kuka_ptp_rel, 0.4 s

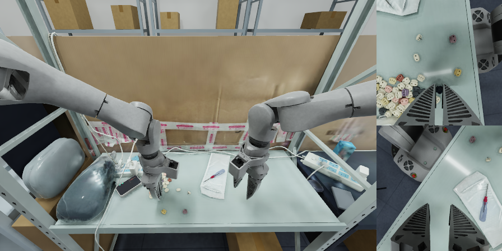R joints 64 -56 -130 -129 13 -31 62, 406 -187 97, 0 0 -100, 83 56 0, 50. L joints -61 36 135 -116 -52 46 -32, 426 149 32, 0 -1 -100, -99 17 0, 15. Base. Camera 50 26 629, 84 0 -55, -1 -100 0

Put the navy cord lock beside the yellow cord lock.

R: GRIP(50.4)
L: PTP_REL {A1 -2.27, A2 5.62, A3 1.53, A4 -12.00, A5 -3.11, A6 5.35, A7 8.10}
L: GRIP(9.0)
